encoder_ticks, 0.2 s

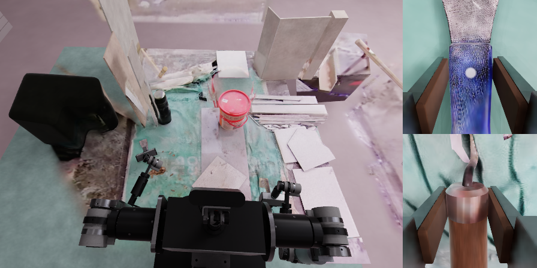R joints 91 -90 -84 -109 -1 121 -4, 202 -374 41, -21 1 -98, -6 -100 0, 24. L joints -92 -92 108 -91 26 69 -49, 575 489 21, 51 26 -82, 45 -89 0, 30. Camera -108 30 1496, 51 3 -86, 4 -100 -1
3081,1019,1097,810,2031,3429,2003,24,996,1006,3272,1014,2347,2837,1496,30

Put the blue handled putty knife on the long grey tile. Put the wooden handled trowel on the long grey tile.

3081,1019,1097,810,2031,3429,2003,0,996,1006,3272,1014,2347,2837,1496,0
